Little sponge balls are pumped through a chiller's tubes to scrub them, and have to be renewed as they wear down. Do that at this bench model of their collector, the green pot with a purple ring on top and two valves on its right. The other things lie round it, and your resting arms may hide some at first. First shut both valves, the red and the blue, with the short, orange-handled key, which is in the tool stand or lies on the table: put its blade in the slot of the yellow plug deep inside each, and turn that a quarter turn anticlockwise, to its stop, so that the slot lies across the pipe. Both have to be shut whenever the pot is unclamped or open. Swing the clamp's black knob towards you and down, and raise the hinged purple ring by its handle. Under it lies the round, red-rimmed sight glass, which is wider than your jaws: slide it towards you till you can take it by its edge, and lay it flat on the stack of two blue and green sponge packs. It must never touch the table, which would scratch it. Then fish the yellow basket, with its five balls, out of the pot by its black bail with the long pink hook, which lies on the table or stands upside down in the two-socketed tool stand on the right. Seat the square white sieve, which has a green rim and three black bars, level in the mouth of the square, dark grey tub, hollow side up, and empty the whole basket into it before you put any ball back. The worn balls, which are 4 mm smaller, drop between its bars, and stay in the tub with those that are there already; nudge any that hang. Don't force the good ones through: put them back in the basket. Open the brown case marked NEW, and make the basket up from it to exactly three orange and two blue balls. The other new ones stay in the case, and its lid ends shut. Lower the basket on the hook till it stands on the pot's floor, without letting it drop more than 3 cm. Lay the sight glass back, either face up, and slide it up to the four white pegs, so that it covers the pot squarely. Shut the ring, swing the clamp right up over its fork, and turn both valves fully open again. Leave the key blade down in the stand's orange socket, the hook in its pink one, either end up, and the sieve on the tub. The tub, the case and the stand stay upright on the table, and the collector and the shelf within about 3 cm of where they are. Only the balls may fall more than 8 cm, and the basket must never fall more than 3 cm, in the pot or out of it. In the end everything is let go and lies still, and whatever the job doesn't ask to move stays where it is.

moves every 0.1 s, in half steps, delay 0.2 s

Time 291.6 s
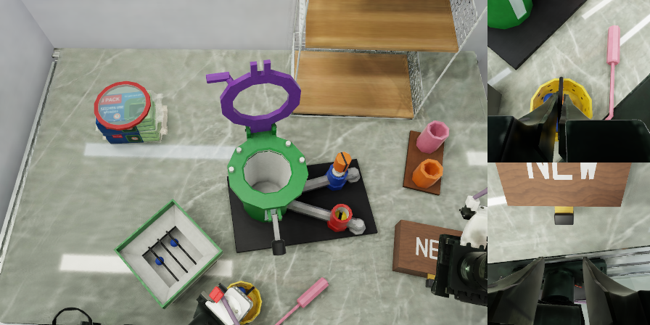C565 R584691276506597523598499478043 L491696273564538567572499431005

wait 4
L496484500500500504496
L490466501501500510496
L486432499503500512496
L486400497505498514496
L471388484508500526496
L444398474513500541496
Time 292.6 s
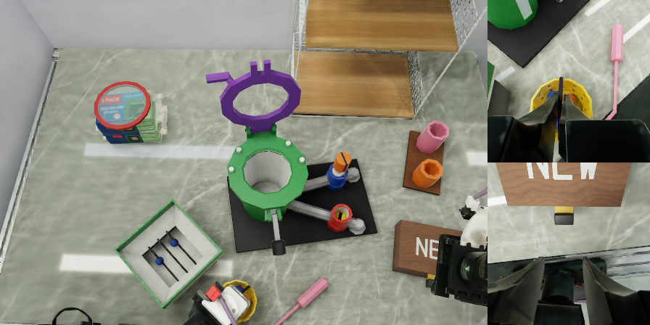C565 R584691276506597523598499478043 L489691273563540567572502431005

L420416467516502557496
L402428470520500567496
L395436491522496567496
L396440505524494567496
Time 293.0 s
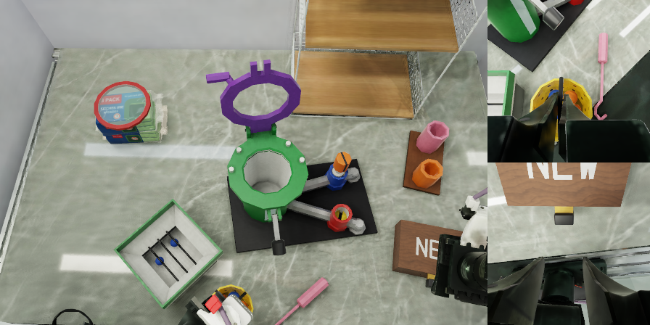C565 R584691276506597523598499478043 L487674267562545564568510427005

L398454537524494563496
L403458556524496561496
L413470578524498555496
L422478589521500551496
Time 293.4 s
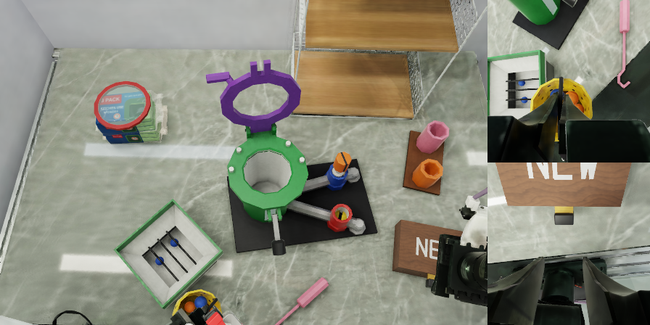C565 R584691276506597523598499478043 L475666265547557568561535429005

L439482578517504543496
L447490576515510541496
L458500569513514543496
L466506568511514541496
